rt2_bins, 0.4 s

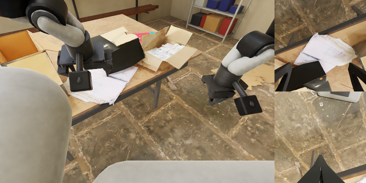R 348 -180 217, 0 0 -100, -17 99 0, 0. L 389 199 298, 25 4 -97, -17 99 0, 89. Base. Camera 65 62 553, 70 0 -71, 0 -100 0

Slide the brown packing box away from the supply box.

0 128 128 128 128 128 128 255 128 128 128 128 128 128 3 138 116 132
